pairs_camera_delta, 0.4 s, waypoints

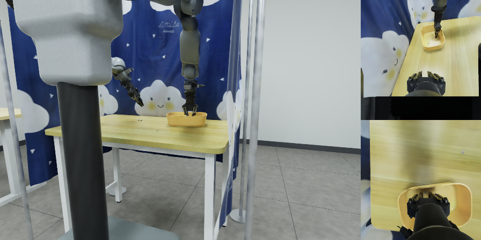R 59 21 1248, 2 97 25, -98 -2 18, 20. L -249 -98 1370, 53 82 22, -16 35 -92, 26. Camera 265, -1 -98 -18

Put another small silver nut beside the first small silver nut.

R: position x=+0 y=+0 z=+0 rotation rx=+0.1 ry=+0.0 rz=-0.1 grip=-2 | L: position x=+0 y=-2 z=+1 rotation rx=+0.1 ry=+0.0 rz=-0.2 grip=+1
